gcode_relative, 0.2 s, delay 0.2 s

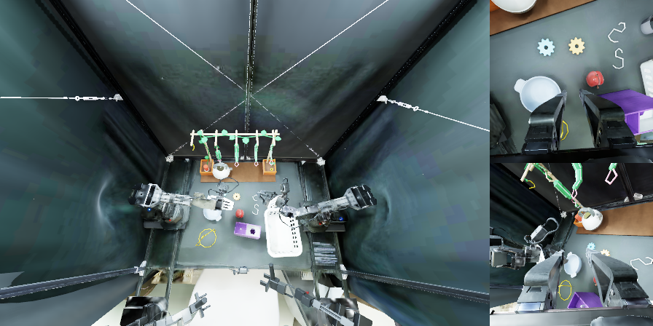R 64 -75 334, 59 73 -34, 39 -63 -67, 34. L 40 124 188, 30 -17 -94, -27 -96 9, 19. Camera -217 19 1254, 44 -1 -90, 2 -100 2

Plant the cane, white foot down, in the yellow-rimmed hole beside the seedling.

T1 G91 G1 X-0.5 Y0.6 Z-0.3 A0.0 B0.0 C0.0 S34.3
T2 G91 G1 X-20.0 Y-16.8 Z1.3 A1.2 B2.9 C1.3 S18.9
